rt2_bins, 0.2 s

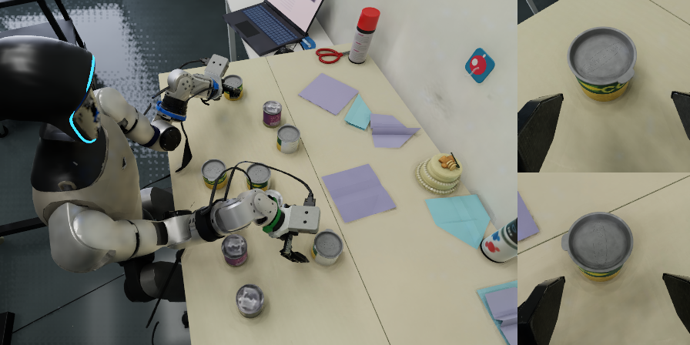R 389 -133 72, 66 -28 -70, -39 -92 0, 80. L 274 386 71, 46 62 -63, 80 -60 -1, 80. Camera 238 -364 724, 10 55 -83, 98 -18 0

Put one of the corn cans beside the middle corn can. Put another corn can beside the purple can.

0 131 127 127 127 130 119 0 129 131 129 126 127 140 0
